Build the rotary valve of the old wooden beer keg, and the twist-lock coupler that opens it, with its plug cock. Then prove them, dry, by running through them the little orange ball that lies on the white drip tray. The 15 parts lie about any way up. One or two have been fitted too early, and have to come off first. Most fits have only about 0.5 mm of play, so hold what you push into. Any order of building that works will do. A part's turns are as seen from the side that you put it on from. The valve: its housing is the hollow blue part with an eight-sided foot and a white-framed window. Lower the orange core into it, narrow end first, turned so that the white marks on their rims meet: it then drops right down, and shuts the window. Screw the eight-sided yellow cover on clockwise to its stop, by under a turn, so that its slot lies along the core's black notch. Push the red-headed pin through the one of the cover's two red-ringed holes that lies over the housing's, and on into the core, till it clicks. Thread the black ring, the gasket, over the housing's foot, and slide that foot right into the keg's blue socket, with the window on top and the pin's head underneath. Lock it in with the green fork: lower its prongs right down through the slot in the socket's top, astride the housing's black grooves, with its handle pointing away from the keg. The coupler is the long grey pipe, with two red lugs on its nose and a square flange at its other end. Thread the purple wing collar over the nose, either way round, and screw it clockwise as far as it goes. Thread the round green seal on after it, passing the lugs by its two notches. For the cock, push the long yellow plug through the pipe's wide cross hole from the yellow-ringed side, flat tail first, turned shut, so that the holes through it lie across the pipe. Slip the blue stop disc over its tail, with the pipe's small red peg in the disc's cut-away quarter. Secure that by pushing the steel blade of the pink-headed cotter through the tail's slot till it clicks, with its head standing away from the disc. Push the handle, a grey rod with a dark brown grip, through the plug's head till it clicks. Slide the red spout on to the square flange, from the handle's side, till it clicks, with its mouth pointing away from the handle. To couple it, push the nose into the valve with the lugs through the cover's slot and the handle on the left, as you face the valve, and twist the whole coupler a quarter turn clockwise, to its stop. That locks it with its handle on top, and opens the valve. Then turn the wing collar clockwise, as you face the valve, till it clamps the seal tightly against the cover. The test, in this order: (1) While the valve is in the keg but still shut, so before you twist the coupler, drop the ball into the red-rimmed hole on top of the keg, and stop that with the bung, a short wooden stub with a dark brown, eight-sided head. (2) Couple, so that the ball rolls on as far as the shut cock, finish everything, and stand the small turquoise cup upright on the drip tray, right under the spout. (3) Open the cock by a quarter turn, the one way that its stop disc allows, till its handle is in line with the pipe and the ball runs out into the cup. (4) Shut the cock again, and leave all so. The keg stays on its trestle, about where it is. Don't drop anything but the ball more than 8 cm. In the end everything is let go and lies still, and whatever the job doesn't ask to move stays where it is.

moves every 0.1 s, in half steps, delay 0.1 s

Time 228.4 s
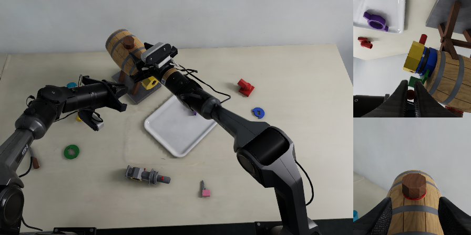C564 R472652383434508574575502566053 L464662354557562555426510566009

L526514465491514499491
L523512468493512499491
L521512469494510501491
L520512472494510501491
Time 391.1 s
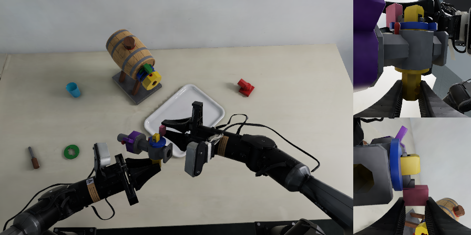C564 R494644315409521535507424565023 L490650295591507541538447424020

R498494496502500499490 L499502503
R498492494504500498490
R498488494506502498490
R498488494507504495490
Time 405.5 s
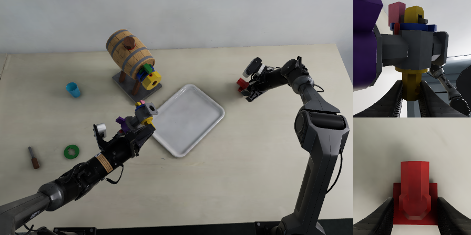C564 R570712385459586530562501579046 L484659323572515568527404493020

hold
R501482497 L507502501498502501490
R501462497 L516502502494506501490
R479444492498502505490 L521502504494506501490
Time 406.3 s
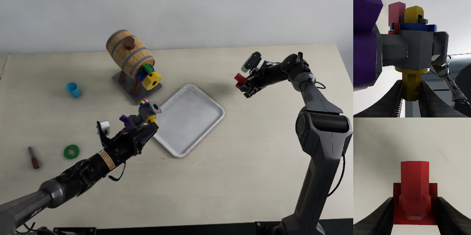C564 R565702384457585531562503578046 L487659324573516566526403495020

R429456461492506521490 L507510501
R446464475494504516490 L505508502
R448460475494506516490 L505506502
R443458468494508516490 L504504500
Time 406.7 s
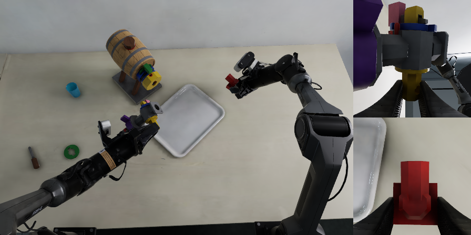C564 R554697379450582529563511577046 L487659324574517565526404496020

R437452460491508519490 L502504499
R453460472496506515490
R452460469494506516490
R448458461493508518490
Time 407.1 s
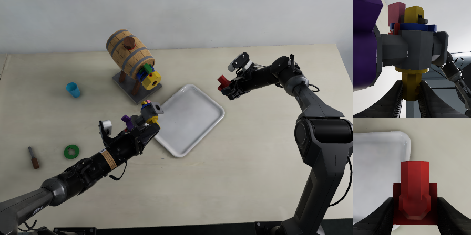C564 R545692373444579527564520575046 L488660324574518565526404496020

R443452455491510519490
R459462470496508515490
R457460466496506515490
R454458459492508517490
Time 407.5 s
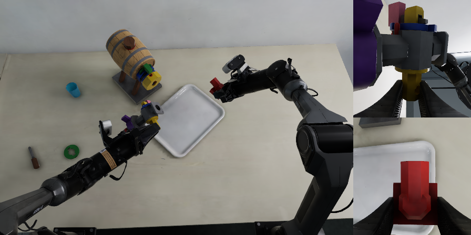C564 R537686366439575526564528571046 L488660324574518565526404496020

R448452451491510519490
R462462466493508514490
R460462463493506514490
R457460455492508517490
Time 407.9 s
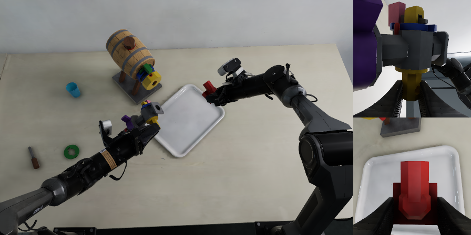C564 R530681359434571524564536568046 L488660324574518565526404496020

R450454445489510520490
R464464463491508515490
R461464460491506515490
R458462453490506517490
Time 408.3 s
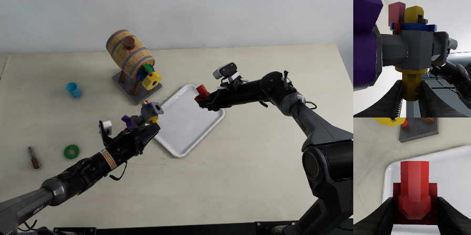C564 R523675351429567524563545563046 L488660324574518565526404496020

R453456442487508521490
R465464459492506517490
R464464457490506517490
R460464452488506518490
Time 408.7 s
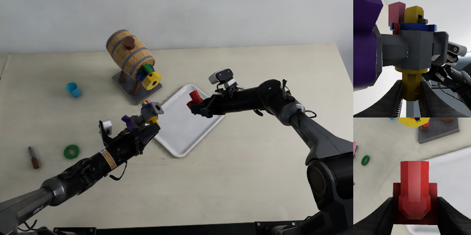C564 R516670343424562522561553559046 L488660324574518565526404496020

R456460443486508519490
R456460443486506519490
R460462448486506519490
R462466453486506519490
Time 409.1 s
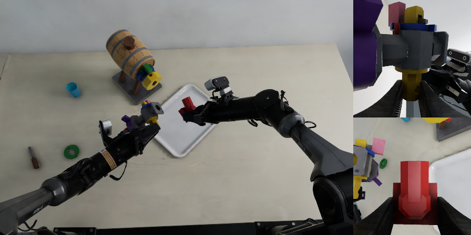C564 R510665334420556521557563553046 L488660324574518565526404496020

R466468456486506517490
R468468455487504516490
R469468454487504516490
R471470454486504517490
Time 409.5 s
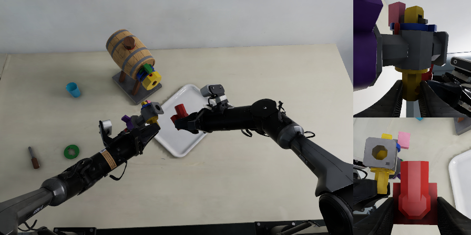C564 R505662327416551519554570547046 L488660324574518565526404496020

R473470457486504517490
R481476471490502511490
R479478483491502510490
R476478491491502510490
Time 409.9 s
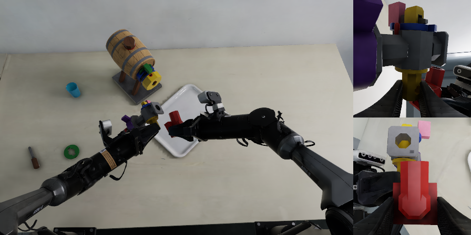C564 R500658319413546517549577541046 L488660324574518565526404496020

R482482495494502507490
R485484506496500506490
R488484514
R486484519
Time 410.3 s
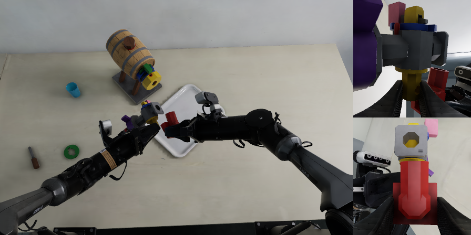C564 R498657319412544517547580538046 L488660324574518565526404496020

R486488519
R488492518
R487492516
R488492514
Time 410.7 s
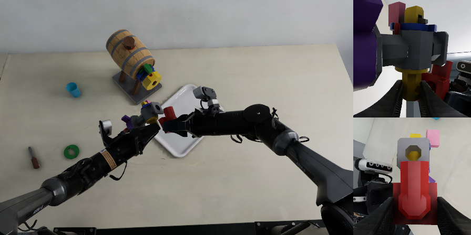C564 R496655322411543517546580538046 L488660324574518565526404496020

R491492508
R493494503
R496496500
R496498500
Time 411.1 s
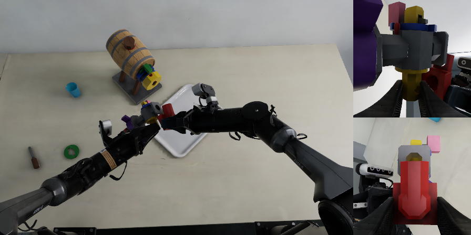C564 R495655323411543518546580537046 L488660324574518565526404496020

R496498500
hold
R498498496
R498498496
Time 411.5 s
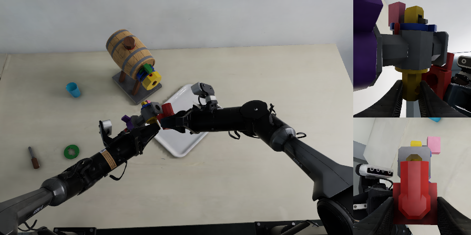C564 R495655324411543517546580538046 L488660324574518565526404496020

hold
hold
hold
hold
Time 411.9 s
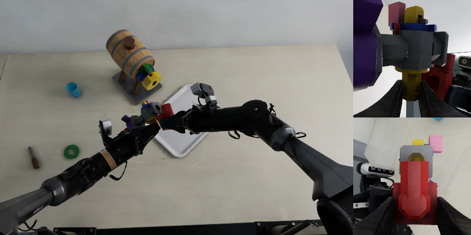C564 R495654323411543516545581538046 L488660324574518565526404496020

R497500503501502497490
R492502508499504494490
R494502507500504496490
R497502508
R501502506
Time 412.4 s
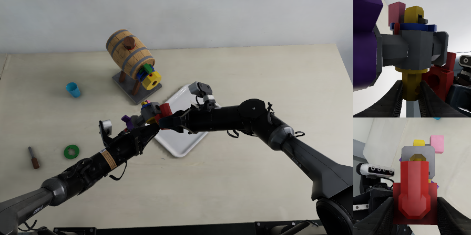C564 R494654323412544516547580537046 L488660324574518565526404496020

R501502508
R501502508
R503502507
R502502506
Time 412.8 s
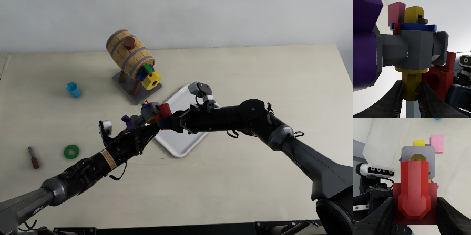C564 R494654323412544516547580537046 L488660324574518565526404496020

R502502504
hold
hold
hold
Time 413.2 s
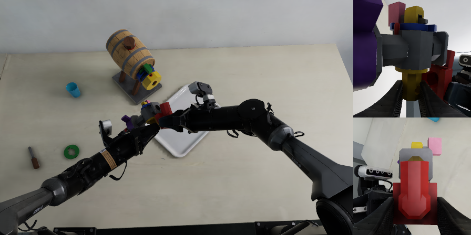C564 R494655324412544518548580537046 L488660324574518565526404496020

R498502501
R499502503
R497502503
R495500504
R494498507
R495496509
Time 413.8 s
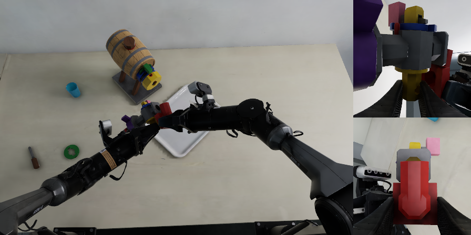C564 R494655324412545517548580537046 L488660324574518565526404496020

R494496511
R494496511
R497498508
hold
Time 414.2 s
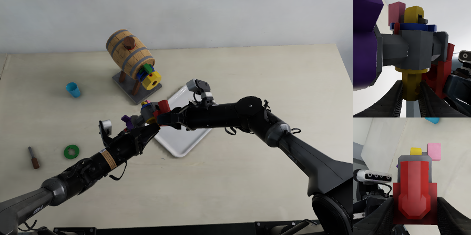C564 R493655326412544518548579537046 L488660324574518565526404496020

hold
hold
R495498509
R491498515
R489498520
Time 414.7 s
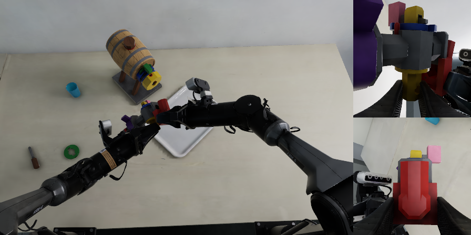C564 R492655327412544518548579537046 L488660324574518565526404496020

R489498520497498499490
R492498512
R493498509
R495498509
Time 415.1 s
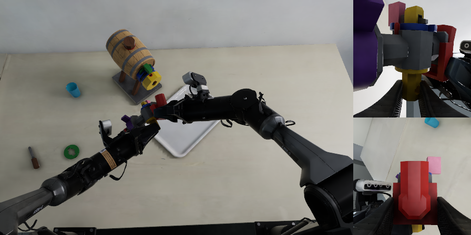C564 R490654331412545518548579537046 L488660324574518565526404496020

R494500511
R495500509
R496498511
R494496511 L504498498
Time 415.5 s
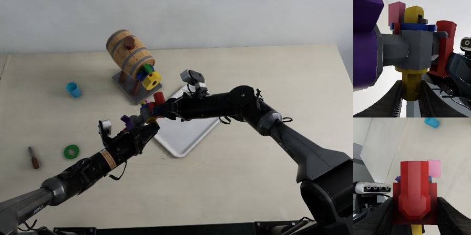C564 R489654332412545517548579537046 L487660324574518565527404497020

R495496513 L506498498
R497496512 L505498496
R499498507 L504498498
hold
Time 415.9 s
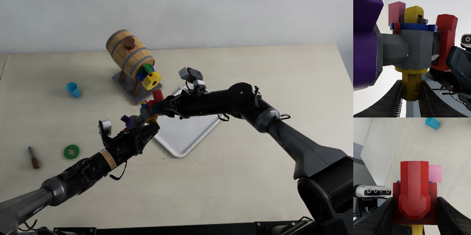C564 R489654333412545516548580537046 L487660324574518565526404497020

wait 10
R504500498
R505500496
R504500494
R505502496
R505500496
R502500495
R503500497
R502500495
R502500495
R502500495
hold
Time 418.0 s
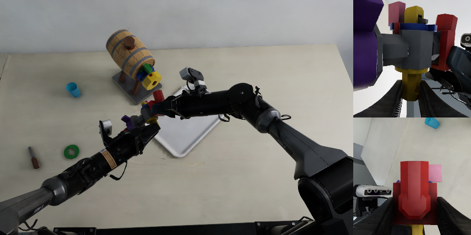C564 R489654333412545516548580537046 L488660324574518565527404497020

hold
hold
hold
R499500498500498500515
R497500499500498500515
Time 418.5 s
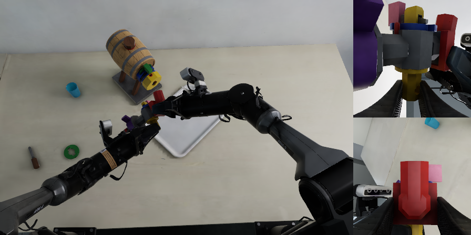C564 R489654333412545516548580537046 L488660324574518565526404497020

R497500499500498500510
L494504502
L493506503
L493504503
R512494497500502500500 L494504502
R526486495 L496504502
R552476489501502497500 L496504502
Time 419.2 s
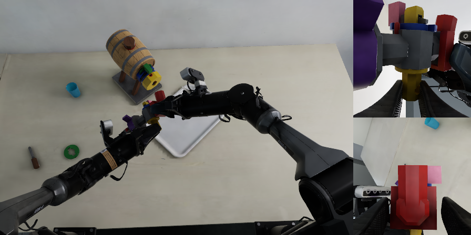C564 R490654333412545517548580537059 L489660323575517564526404495020

R573468482502500495500 L496502502
R556484469512492486500
R535502461521484478500
R519514457528480473500 L502516495499504509490
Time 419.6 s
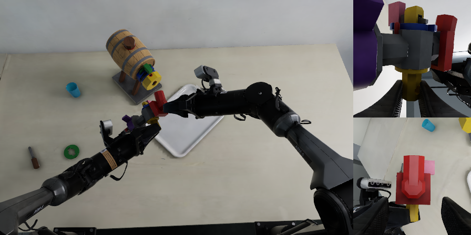C564 R498650331414547519551576541059 L488660324575518564527404496020

R514518457531478471500 L506530489499508518490
R512516462534478472500 L511548480501516528490
R513514468534478472500 L516560476504522535490
R513514475535480474500 L518562471510526537490
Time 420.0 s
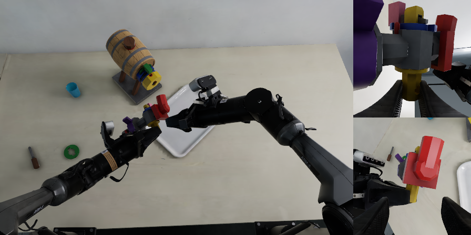C564 R500652324419557516554560560059 L489664322575524561535406495020

R514512477535480474500 L516562471512526538490
R514510481532482478500 L515554469513528536490
R513508484529484481500 L513550468515530535490
R512508488525486483500 L510548467515530535490
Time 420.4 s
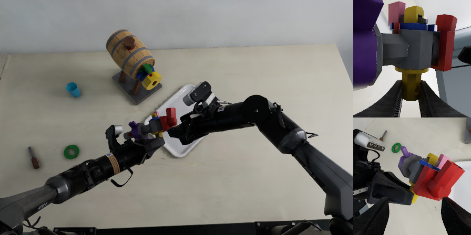C564 R501654319425564517552541575059 L491671318577535553550415483020

R511506491523486483500 L508546468517530534490
R509506492523486483500 L506534478510520524490
R509506492525486483500 L503522488506512515490
R510506493526486484500 L502514495501506508490
